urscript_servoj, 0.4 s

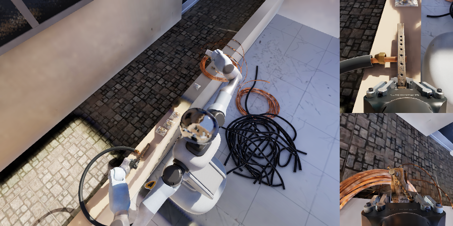R joints -112 -12 41 45 66 -15 -17, 409 -956 117, 41 -57 -71, 5 -77 64, 37. L joints 156 3 -97 -114 -35 10 45, 316 228 11, 7 -57 -82, -99 -11 -1, 17. Camera -61 317 1385, 28 -37 -89, -80 -61 0
servoj([-1.9555, -0.2150, 0.7126, 0.7844, 1.1434, -0.2685, -0.3010]) # right
rq_move(164) # right
servoj([2.7147, 0.0506, -1.6984, -1.9888, -0.6091, 0.1799, 0.7926]) # left
rq_move(213) # left

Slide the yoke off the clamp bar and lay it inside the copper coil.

servoj([-1.9173, -0.1932, 0.6415, 0.6873, 1.0669, -0.2689, -0.3658]) # right
rq_move(255) # right
rq_move(255) # left
